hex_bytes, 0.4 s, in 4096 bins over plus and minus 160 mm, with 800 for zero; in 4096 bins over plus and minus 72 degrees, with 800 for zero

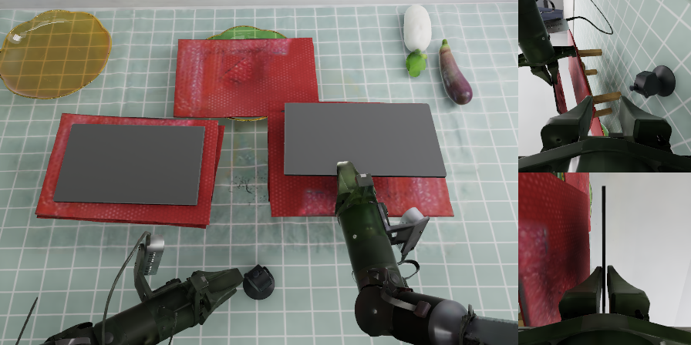R 119 632 317, -13 19 97, -1 -98 19, 6. L -56 684 161, 79 38 49, -32 93 -20, 30. Camera 813, -2 89 45, 100 2 0

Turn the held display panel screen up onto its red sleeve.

8008047FD8027FA7FDFFF80B80B8027F980880EAF8
